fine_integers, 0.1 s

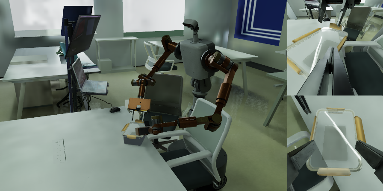R 521 196 123, 35 54 -76, 84 -54 0, 67. L 514 328 109, -8 -91 -41, -100 8 0, 0. Camera 1032 1743 896, -32 -88 -34, -94 34 0
52109,19560,12287,-23462,-12900,-8605,6731,51444,32805,10887,14393,-15613,9303,0

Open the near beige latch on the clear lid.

52297,19735,11391,-23454,-12896,-8623,6683,50928,33207,10843,14244,-15277,9549,0
